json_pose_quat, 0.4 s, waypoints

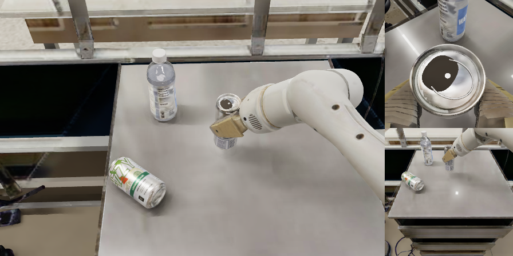R 679 -10 110, 46 55 -69, 77 -64 -1, 59. Camera 122 90 771, 63 -4 -78, -6 -100 0
{"arm": {"position": [0.679, -0.010, 0.110], "rotation": [0.168, -0.835, -0.387, -0.353], "gripper": 0.059}}

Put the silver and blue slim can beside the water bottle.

{"arm": {"position": [0.696, 0.091, 0.108], "rotation": [0.143, -0.855, -0.339, -0.364], "gripper": 0.052}}
